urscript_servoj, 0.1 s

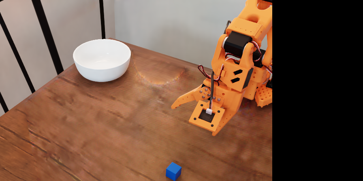R joints 6 -20 41 54 -78, 32 185 58, 5 26 -97, -100 -2 -6, 75. Camera -97 634 485, 41 -68 -61, -86 -52 0
servoj([0.1102, -0.3522, 0.7083, 0.9346, -1.3654])
rq_move(86)

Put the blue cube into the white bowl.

servoj([0.1197, -0.0055, 0.3208, 1.0465, -1.3899])
rq_move(143)
